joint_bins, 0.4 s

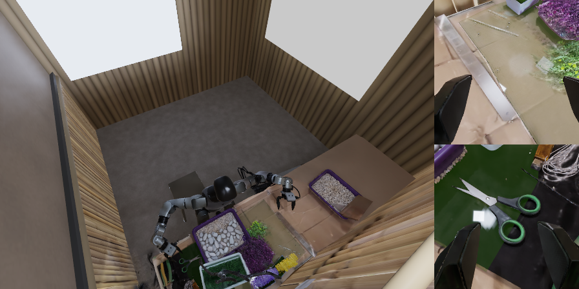R joints 21 -64 -37 12 41 6 73, 203 -350 69, 65 48 -59, 59 -81 -1, 48. L joints 18 79 72 3 -28 58 -84, 214 362 171, 71 -36 -61, -41 -91 5, 82. Camera 456 -201 1433, -55 22 -80, 38 93 0

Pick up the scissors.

114 124 143 141 120 122 131 145 128 128 128 128 128 128 128 255
